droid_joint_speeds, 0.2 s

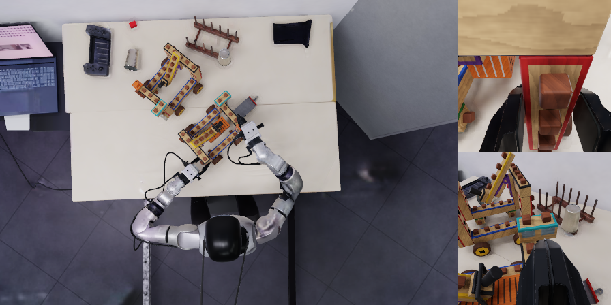R joints -72 -48 21 -4 83 51 -24, 424 -75 276, 86 44 -27, 45 -89 0, 0. L joints -23 77 -39 -29 -61 0 -7, 281 66 123, 58 -77 -27, -80 -60 0, 33. Camera 240 -24 1505, 5 -1 -100, -9 -100 0

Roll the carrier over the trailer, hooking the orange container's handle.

[0.00, 0.00, 0.00, 0.00, 0.00, 0.00, 0.00, 1.00, 0.01, -0.01, 0.01, 0.02, 0.01, 0.00, -0.03, 0.38]
